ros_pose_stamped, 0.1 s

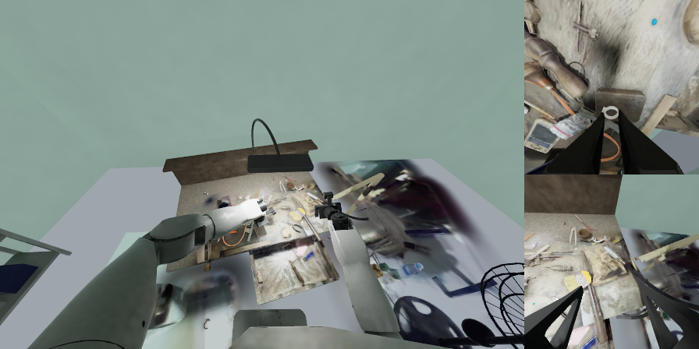R 603 -301 222, 79 -10 -61, 0 -99 16, 89. L 577 64 52, 1 0 -100, -87 -49 -1, 21. Base. Camera 158 58 947, 69 -1 -72, -1 -100 0
right_pose: {position: {x: 0.6032, y: -0.3013, z: 0.2217}, orientation: {x: 0.895, y: 0.032, z: 0.439, w: 0.071}}
right_gripper: {position: 0.0889}
left_pose: {position: {x: 0.5773, y: 0.0640, z: 0.0522}, orientation: {x: -0.862, y: 0.507, z: -0.005, w: 0.002}}
left_gripper: {position: 0.0205}
base: {forward: 0.0000, left: 0.0000, turn_left: 0.000}

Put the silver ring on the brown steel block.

right_pose: {position: {x: 0.6031, y: -0.3013, z: 0.2219}, orientation: {x: 0.895, y: 0.032, z: 0.439, w: 0.070}}
left_pose: {position: {x: 0.5819, y: 0.0707, z: 0.0493}, orientation: {x: -0.865, y: 0.502, z: -0.006, w: 0.004}}
left_gripper: {position: 0.0157}
